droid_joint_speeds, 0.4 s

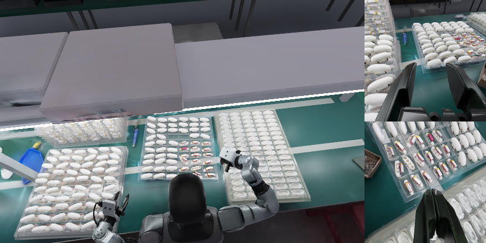R joints -27 -65 -14 -31 18 61 70, 278 -188 194, 46 48 -75, 83 -53 17, 0. L joints 17 19 77 -39 -29 46 -77, 153 288 195, 91 -32 -27, -33 -94 1, 41. Camera -89 20 1079, 57 -3 -82, -9 -100 -3

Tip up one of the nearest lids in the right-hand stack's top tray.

[-0.44, -0.38, 0.90, 0.22, 0.03, -0.59, -0.02, 1.00, 0.00, 0.00, 0.00, 0.00, 0.00, 0.00, 0.00, 0.52]
